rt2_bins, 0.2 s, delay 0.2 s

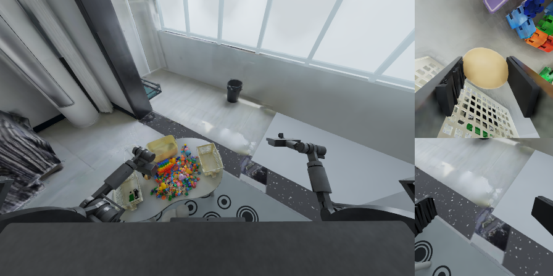R 714 -493 223, 74 3 -67, 1 -100 -3, 96. L 503 442 61, -10 12 -99, -35 -93 -8, 38. Base. Camera 62 -2 1029, 64 0 -77, 0 -100 0

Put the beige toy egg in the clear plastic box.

0 128 128 128 128 128 128 0 146 136 158 122 121 124 201 128 128 128
